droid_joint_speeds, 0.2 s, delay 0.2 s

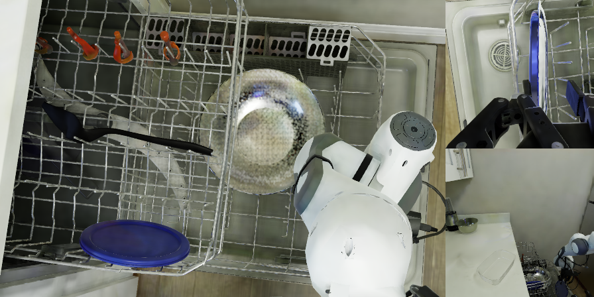R joints -6 89 -8 -75 26 145 -19, 492 -117 -515, -26 13 -96, 20 98 8, 44. Camera 443 -8 697, 13 13 -98, 1 -99 -13

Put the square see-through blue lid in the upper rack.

[-0.03, 0.01, 0.03, 0.02, -0.08, -0.01, 0.04, 0.54]
